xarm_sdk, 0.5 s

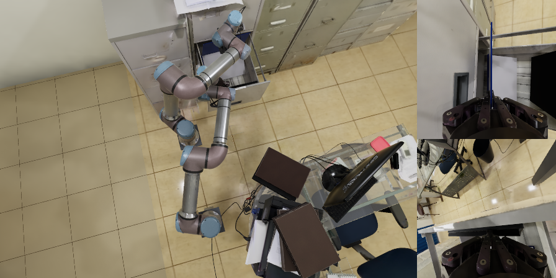R 335 538 930, 51 -2 -86, -82 30 -49, 0. L 410 815 1057, 0 31 -95, 2 -95 -31, 4. Camera 39 -107 2306, 6 23 -97, 97 -26 0
right.set_servo_cartesian([335.0, 537.7, 930.5, -150.5, 7.8, -106.0])
right.set_gripper_position(4)
left.set_servo_cartesian([409.7, 815.2, 1057.4, -161.8, -0.3, 0.8])
left.set_gripper_position(44)

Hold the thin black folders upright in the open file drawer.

right.set_servo_cartesian([335.0, 536.6, 925.7, -150.6, 7.3, -106.0])
right.set_gripper_position(0)
left.set_servo_cartesian([410.7, 764.2, 1107.0, -168.1, 0.0, 1.2])
left.set_gripper_position(5)
